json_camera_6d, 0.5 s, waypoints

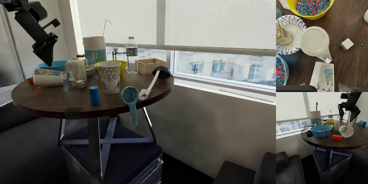R -389 -132 721, 46 70 54, 38 40 -84, 74. Camera 240, -3 -93 -37
{"arm": {"position": [-0.389, -0.132, 0.721], "rotation": [0.803, -0.590, 0.083, 0.377, 0.395, -0.838], "gripper": 0.074}}

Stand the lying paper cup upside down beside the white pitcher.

{"arm": {"position": [-0.390, -0.104, 0.731], "rotation": [0.841, -0.536, 0.072, 0.313, 0.373, -0.873], "gripper": 0.074}}
